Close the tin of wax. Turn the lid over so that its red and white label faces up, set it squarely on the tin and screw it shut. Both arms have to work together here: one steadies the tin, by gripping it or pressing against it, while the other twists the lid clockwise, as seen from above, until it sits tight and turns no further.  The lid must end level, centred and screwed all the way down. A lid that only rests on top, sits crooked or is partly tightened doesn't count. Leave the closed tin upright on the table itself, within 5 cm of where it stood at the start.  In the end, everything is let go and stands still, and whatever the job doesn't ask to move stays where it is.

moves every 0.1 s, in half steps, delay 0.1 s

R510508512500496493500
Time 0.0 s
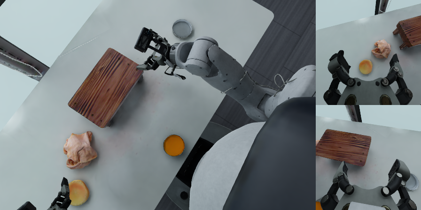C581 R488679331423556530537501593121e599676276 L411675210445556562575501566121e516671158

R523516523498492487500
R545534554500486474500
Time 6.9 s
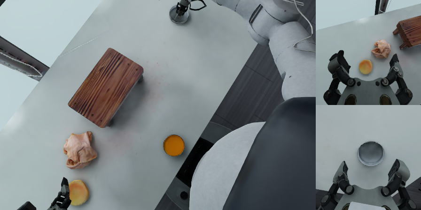C581 R530718399480598506529500596121e589638334 L411675210445556562575501566121e516671158

R502538506
R501542502
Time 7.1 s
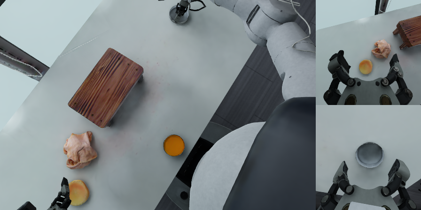C581 R530721400480598506529500596121e587638334 L411675210445556562575501566121e516671158

R500540500
R502532499
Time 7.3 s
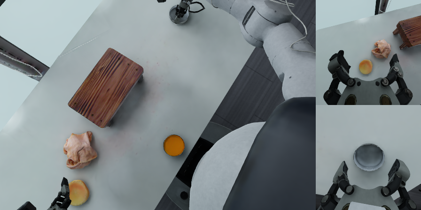C581 R530725400480598506529500596121e584639334 L411675210445556562575501566121e516671158

R502522496
R501512497500500500460
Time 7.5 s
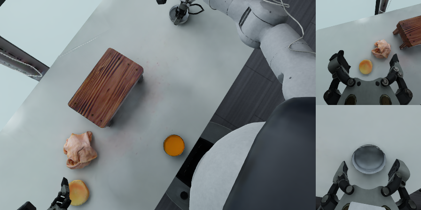C581 R529727400480598506529500596121e581639333 L411675210445556562575501566121e516671158

R502506499500500500460
R506506498499500498469
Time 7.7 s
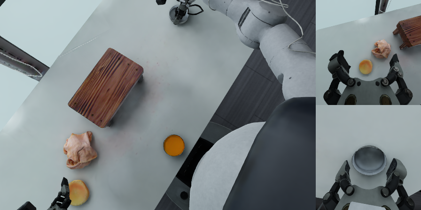C581 R529728400479598506529500596102e581640333 L411675210445556562575501566121e516671158

R506506498499500498485
R506506498499500498485
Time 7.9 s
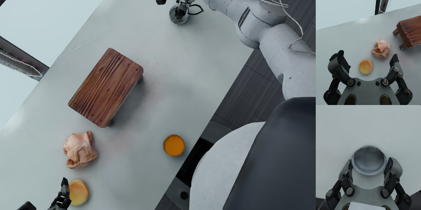C581 R529727400479598506529500596095e581639333 L411675210445556562575501566121e516671158

R505506497499500498485
R505506497
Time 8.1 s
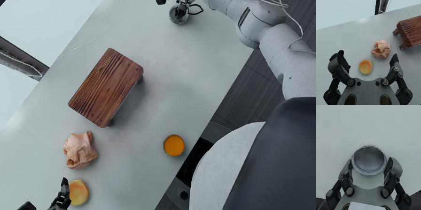C581 R529727400479598506529500596095e581639333 L411675210445556562575501566121e516671158

R505506497
R505504497
R505504497
R505506497
R505506497
R505504497
R503504498
R503504498
R503504498
R503504498
R503504498
R503504498
R503504498
R503504498
R503494498 L512502507503502498500
R503482498 L523504514507504496500
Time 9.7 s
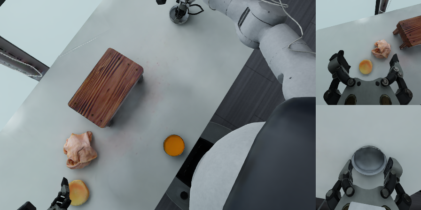C581 R529728400480598506529501596095e581639333 L411674211446556562576500566121e517671159

R497462481498498504490 L551508526512510490500
R488444467495498510490 L570510538517514486500e537498480
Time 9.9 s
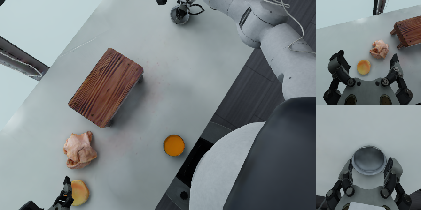C581 R530726399480598504529502596095e584639333 L415675213448555565577496564121e519672158

R482440433489494519490 L585514545521518484500e548496475
R477442403485490524490 L594518548521520484500
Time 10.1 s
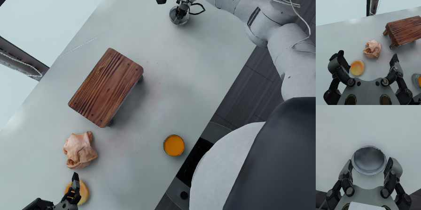C581 R528721394475597501529506596095e591639333 L422675217455553572580488559121e522671157

R477450377481488526490 L596518552522520483500
R475454363478488529490 L597516553523518480500
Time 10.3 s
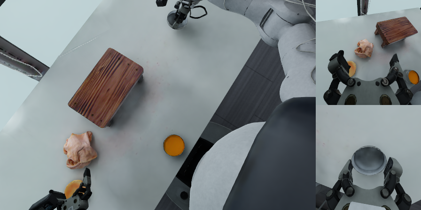C581 R524715383466594494525515596095e601638333 L432677222463549579583479552121e528671156

R476456358476486530490 L596516552523518480500e550490482
R476456358476486530490 L596514552524520482500e547488477
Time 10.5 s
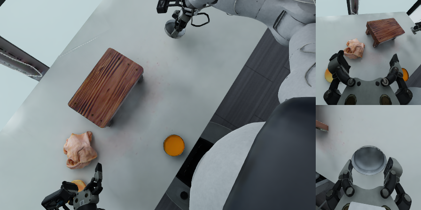C581 R521711368456588484519526595095e609636332 L441678228472544585584469544121e533671155

R473458357478488531490e559476485 L599518550522520483500
R474458354478488531490e549482484 L598520551521520481500
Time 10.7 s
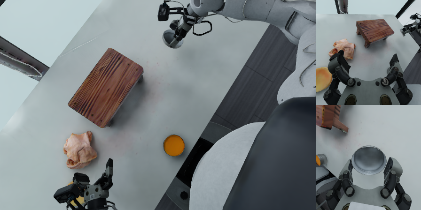C581 R518706354447581475511536593095e616633331 L451679233480538590585461535121e537669154

R473458350475486531490 L599518552523520480500
R472458351475486531490 L596516552523520480500
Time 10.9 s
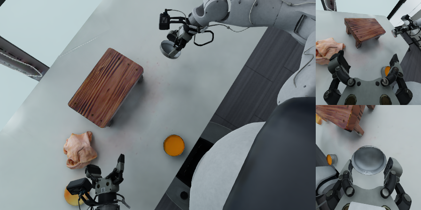C581 R514702340439571466503545589095e620631329 L460680238489531594585454525121e542668154

R470456352475488531490 L596518552525518479500e525488484
R471454349475486531490 L596516552523518480500e518490481
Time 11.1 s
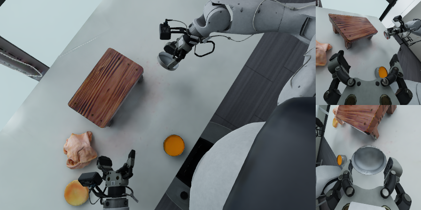C581 R511698325433561458494552585094e623631328 L470681244497523597583446515121e545667154

R469452351476486533490 L601520549521522481500
R466452350474488534490 L598516551523520480500
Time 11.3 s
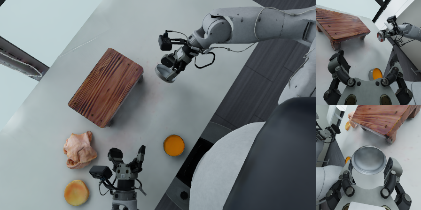C581 R508694311429550450485558580094e624632326 L480683249505515599580440505121e547666152

R469456358475488531490e503570453 L578514542518516484500
R472456370475490528490e499576448 L564510535515512486500e494500487
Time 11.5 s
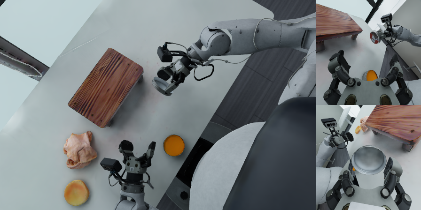C581 R505690297426537444475562574094e625638322 L489684254513507599576436495121e548666153

R476462406481494522490 L535504520509506492500e484500475
R483472434487496516490 L524510508502506496500
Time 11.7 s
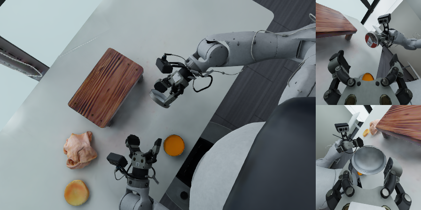C581 R503687285425527439467565569094e625644318 L493684257516501599573433489121e548666152

R490482471494498509490 L508504502
R495488489 L503502501
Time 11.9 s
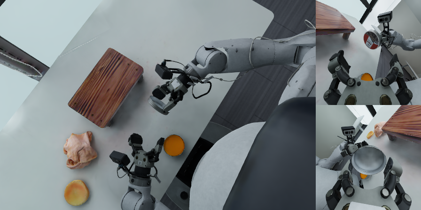C581 R502685280425522437464566566094e625647315 L495685257517500599573432488121e547666151

R496490498
R497490499
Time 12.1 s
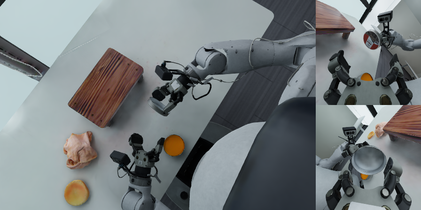C581 R502685279425521437464566565094e625648315 L495685257517500598572432488121e547666151

R497492499
R496492501
R496492501
R497494499
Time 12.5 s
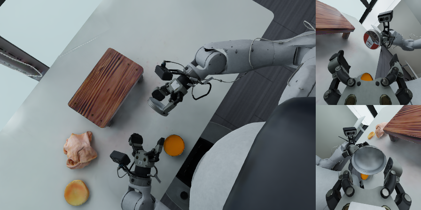C581 R501684279425521437463566565094e624648315 L495685257517500598572432488121e547666151

hold
hold
